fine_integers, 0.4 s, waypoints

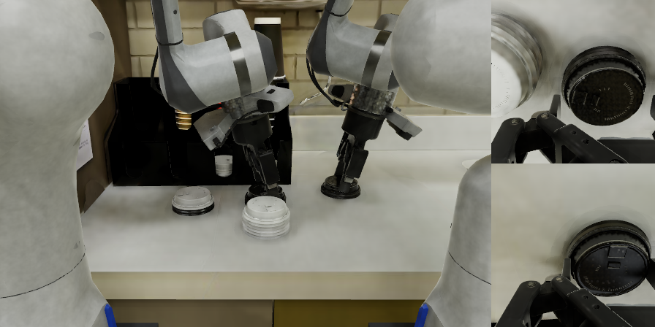R 481 -181 19, 2 24 -97, -100 9 0, 75. L 426 -18 29, 6 -23 -97, 97 26 0, 87. Camera -322 14 352, 94 1 -34, 1 -100 -1
48127,-18103,1917,-19891,21784,2485,7507,42596,-1845,2920,17932,23288,-2152,8691

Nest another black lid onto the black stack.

46595,-16440,6453,-19842,21832,2435,3565,42097,-47,6839,17931,23317,-2168,8734
